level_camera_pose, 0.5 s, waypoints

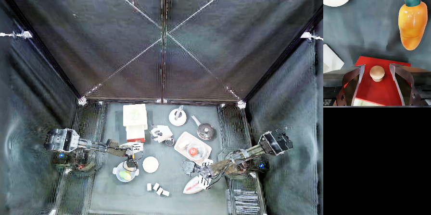R 247 1107 132, 0 100 0, -33 0 -95, 53. L -146 1186 335, 22 89 41, -97 26 -5, 39. Camera 1242, 1 89 45, 100 -1 0
R562777283500600500467500405053 L464796334522589541403526495039

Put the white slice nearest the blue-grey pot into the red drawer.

R562777283500600500467501405052 L462783316517590539406528478060
